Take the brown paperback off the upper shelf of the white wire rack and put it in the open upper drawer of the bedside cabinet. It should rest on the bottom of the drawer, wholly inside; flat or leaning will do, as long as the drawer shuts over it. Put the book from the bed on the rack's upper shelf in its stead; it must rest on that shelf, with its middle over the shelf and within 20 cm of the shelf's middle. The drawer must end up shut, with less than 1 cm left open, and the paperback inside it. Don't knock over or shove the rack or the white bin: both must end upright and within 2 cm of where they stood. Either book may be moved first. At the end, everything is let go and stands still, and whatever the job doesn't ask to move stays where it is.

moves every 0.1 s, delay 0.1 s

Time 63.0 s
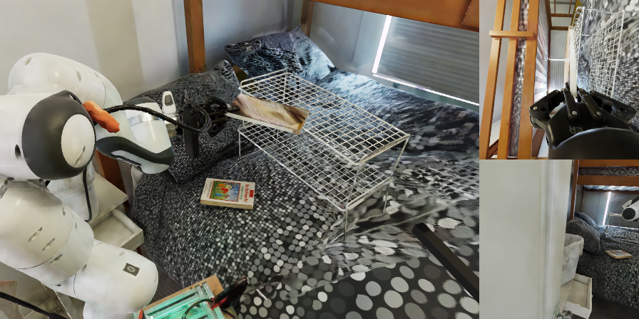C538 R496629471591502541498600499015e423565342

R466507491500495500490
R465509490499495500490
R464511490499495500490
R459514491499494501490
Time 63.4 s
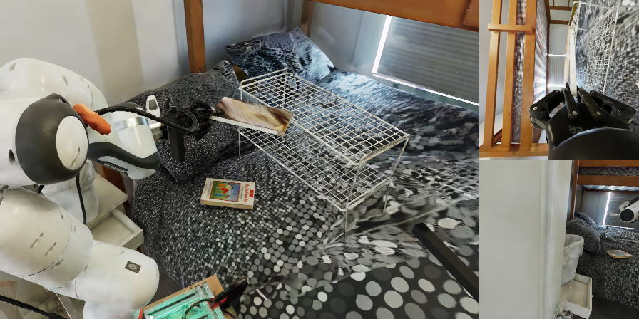C538 R485632470589503546497600498015e422566339

R468511492500495500490
R467512492500494501490
R466514492500494501490
R461518492500493502490
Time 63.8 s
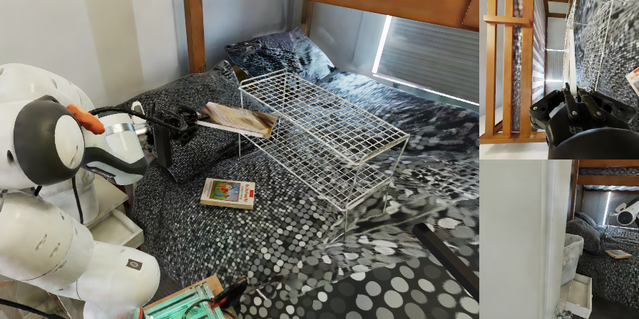C538 R472637470585505552496600495015e421566337

R469514492501494502490
R468515492501494502490
R467515492501494502490
R461519492501493503490
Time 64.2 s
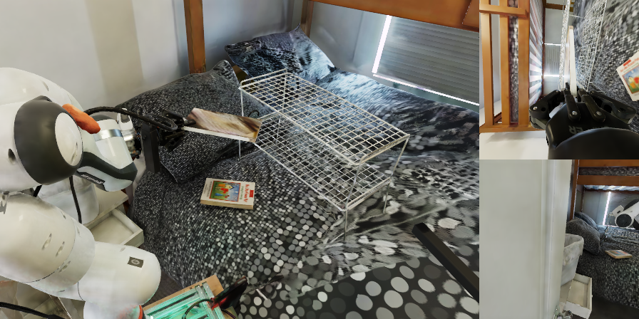C538 R463641470582508556496600493015e420566336

R470514493502494502490
R469516492502494502490
R468517492501493502490
R462521492501492502490
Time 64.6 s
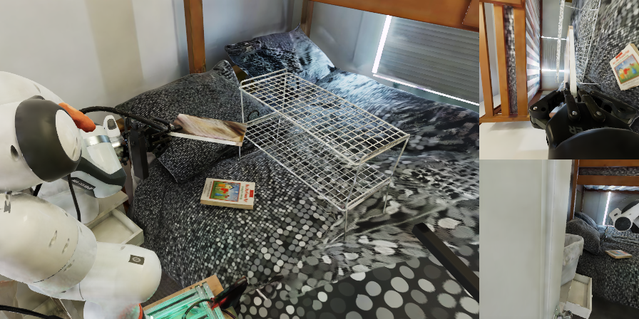C538 R452645469578510562495599491015e420566335

R470517493501494502490
R470519492500493502490
R469522492499493502490
R463526491498491502490
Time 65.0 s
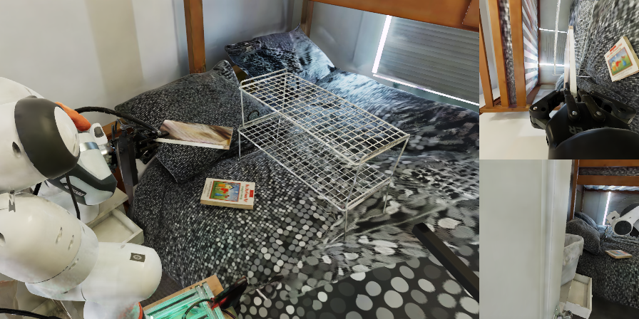C538 R442650468573511567495599489015e420566335

R471522493499493502490
R470524491498492502490
R470526490497492501490
R465530488496490501490
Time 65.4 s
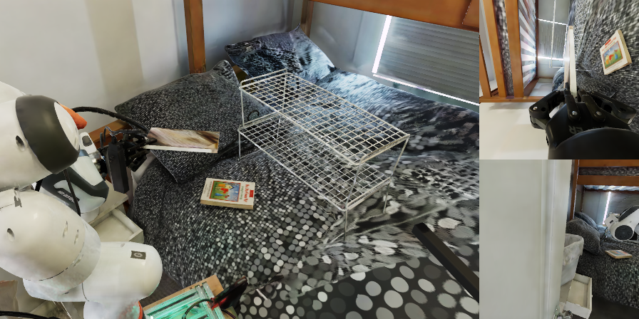C538 R431656466567513573498599484015e420566335

R472525490497492501490
R472527488496491501490
R471529487495490501490
R466533485494489500490
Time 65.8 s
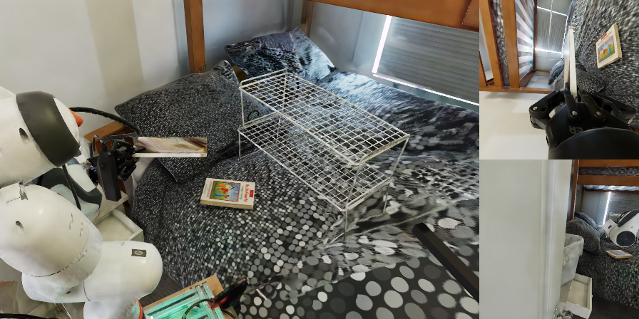C538 R422662463561516578501598479015e419566337

R473527487496491500490
R473528486495490500490
R472530484493489499490
R468533481492487498490
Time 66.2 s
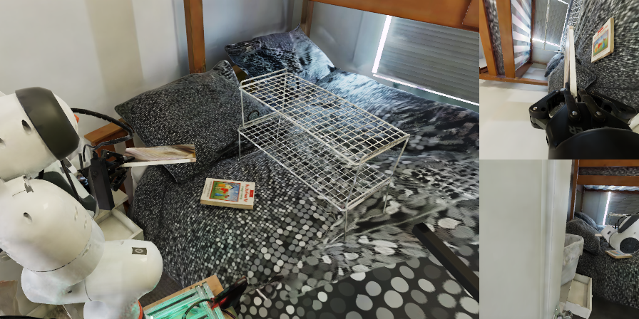C538 R414668460555519582505597474015e419566338

R476526485494489498490
R475527485493489497490
R474529484492487496490
R470532482490486496490
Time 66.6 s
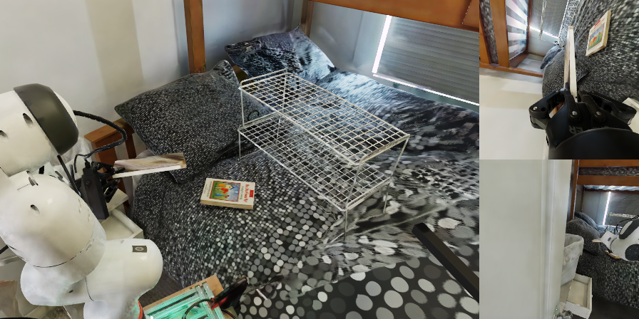C538 R406675455547523585511594469015e418566339

R467535480490484495490
R466535479489484495490
R467535479489484494490
R467536479489484494490
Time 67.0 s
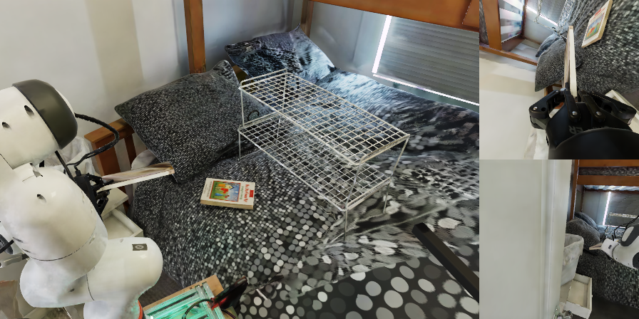C538 R397684449537529588521590462015e417566342

R466536479489484494490
R467536479489484495490
R466537478489484495490
R465537478489484495490
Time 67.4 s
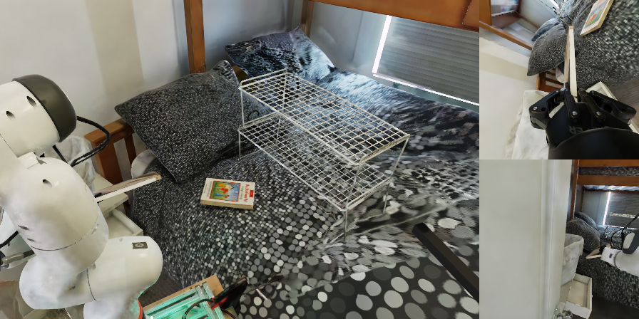C538 R387693443526535590533584457015e415566347

R465537479489485495490
R464538479488485495490
R463539480488485495490
R463539481488486495490
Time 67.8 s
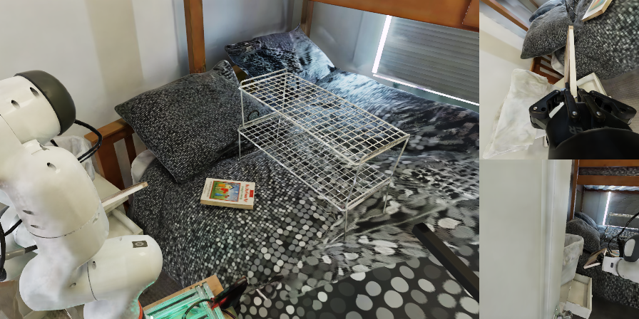C538 R377703437515543589546576455015e412567355

R465542483488487496490
R466546485489488497490
R471542488491490498490
R477543493493493498490
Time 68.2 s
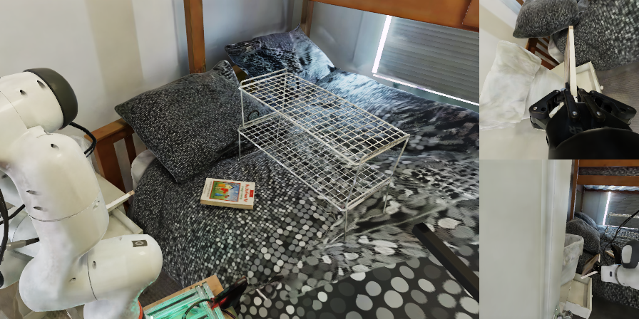C538 R369712433508550586554571454015e409569364

R483542498495496499490
R486540500496497500490
R491532501497498501490
R493529502
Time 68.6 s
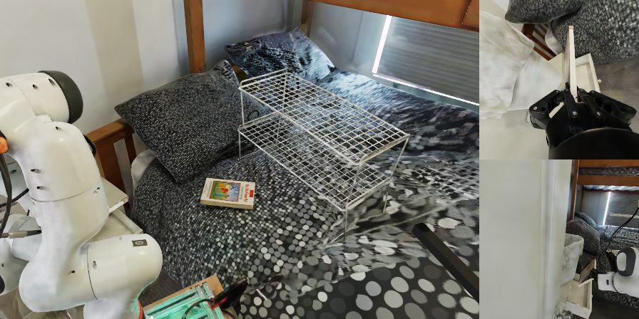C538 R365720432506553585558568454015e405574377

R495524502
R495521502
R495519502
R496518502500500503490
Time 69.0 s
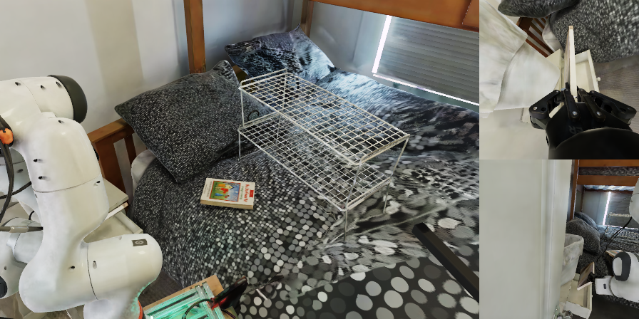C538 R364725433506553584559567454015e403579384

R496517502500500503490
R496516501500500504490
R496516501499500504490
R497513500499500504490
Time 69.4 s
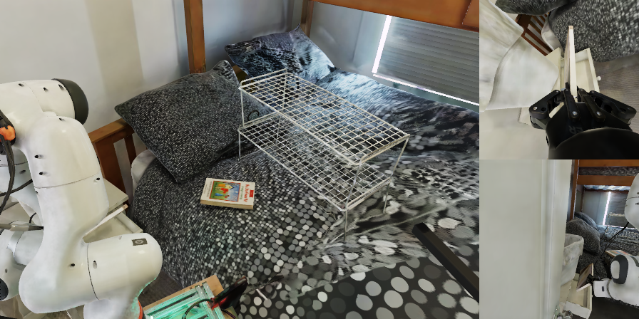C538 R363729433506553584559566454015e401582388

R498510500500500504490
R499507500500500504490
R499505500500500504490
R499504500500500504490
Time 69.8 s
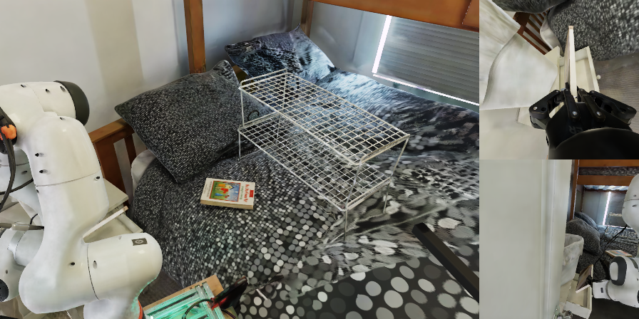C538 R363730433507554584559566453015e401583390

R500504500500500504490
R500504499500500504490
R500504499500500504490
R500504499500500504490
R500504499500500504490
R500504499500500504490
R500504499500500503490
R501503499
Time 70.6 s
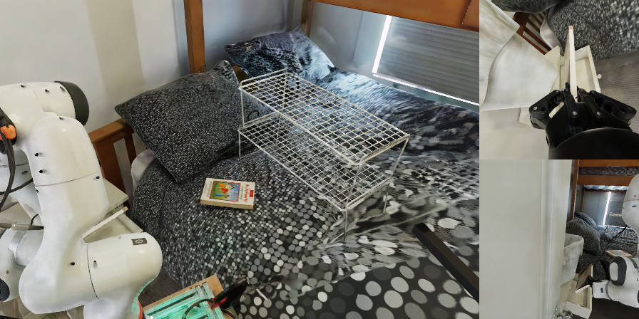C538 R363731433505553584557568453015e400583390

R501502499
hold
hold
hold
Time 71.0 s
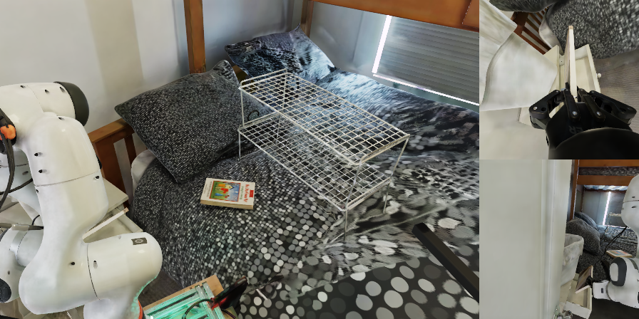C538 R363731433505554584557568453015e399584391

R496507503
R492515506
R489522509
R487528510
R486531511
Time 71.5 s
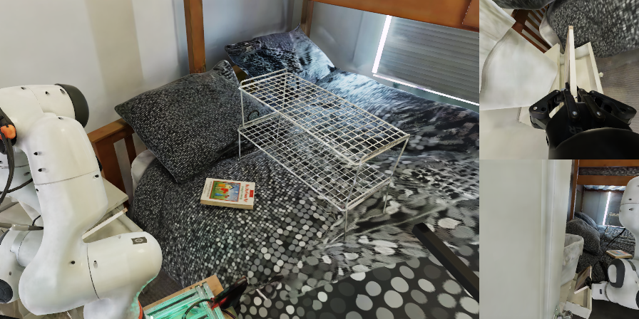C538 R360736436504553585557568454015e397588395

R485532511
R485530511
R485528511
R486525510
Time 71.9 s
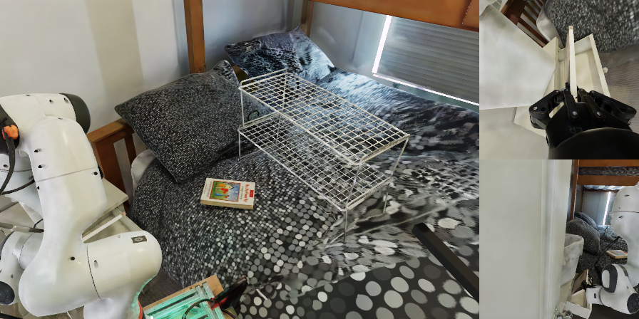C538 R357743438504553584557568454015e394595400

R487522510
R488520509
R489518509
R492512507
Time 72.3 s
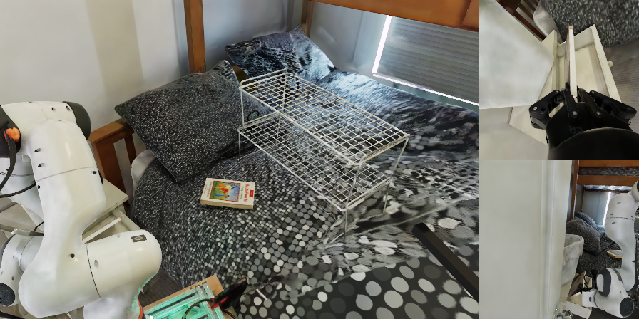C538 R354749441505554584556569453015e391601404

R492511506
R493510506
R493509506
R494507505
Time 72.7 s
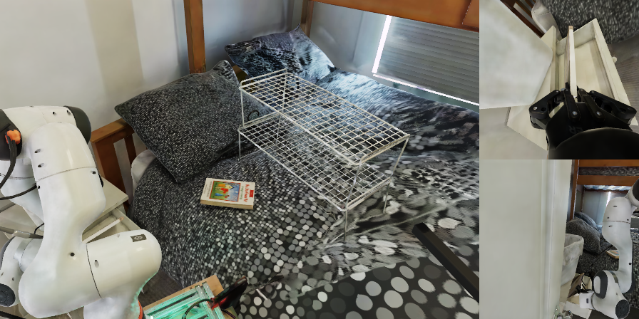C538 R352751442505554584555569453015e390604405

R494507505
R494507505
R494507505
R494507505
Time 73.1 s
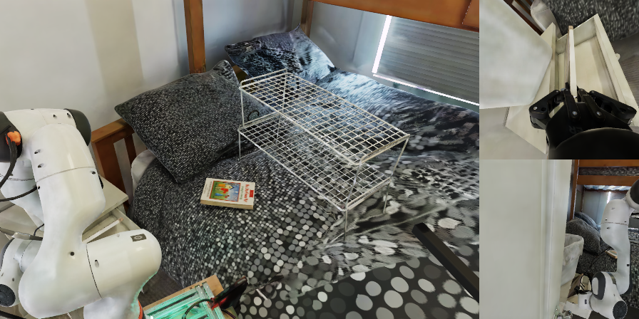C538 R351753443505554584555569453015e389606406

R496505504
R497503503
R498502502
R498502502
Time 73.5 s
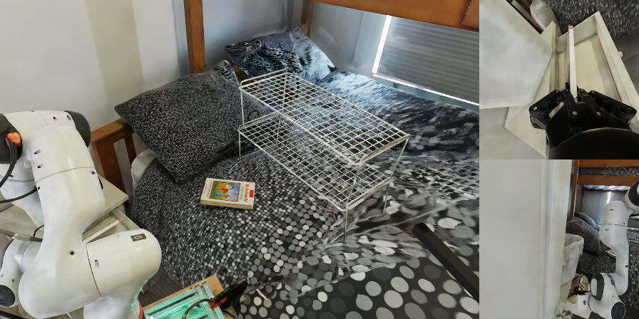C538 R350754444505553585555569453015e389607406

R498502502
R498502501
R499501501
hold
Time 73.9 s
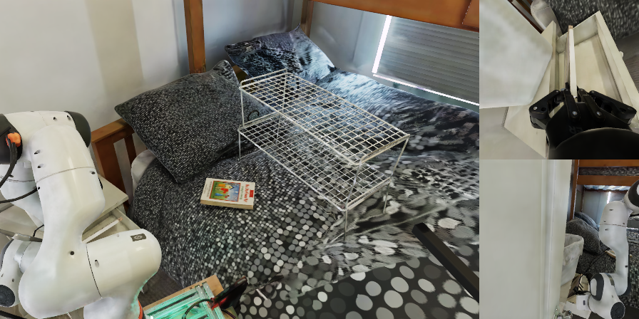C538 R350754444505553585556569454015e388608407

hold
R499501500499499499519
R499501500499499499519
R499501500499499500519
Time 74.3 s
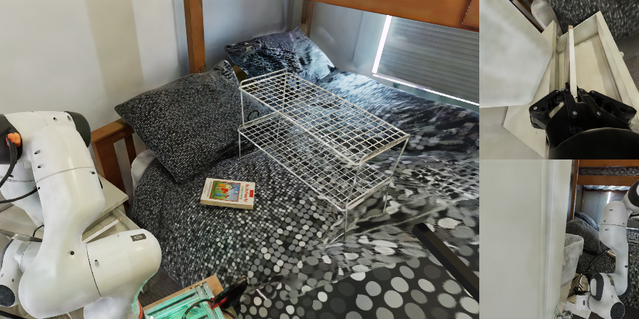C538 R350754444505553585556569454023e388608407

R500501500499500500511
hold
hold
hold
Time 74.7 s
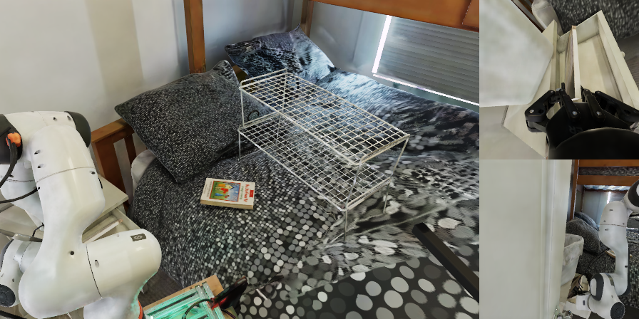C538 R350754444504553585557568454034e389608407

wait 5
R502503499498500498500
R503505498497500497500
R504506497496500495500
R505507497495501494500
R506507497495502494500
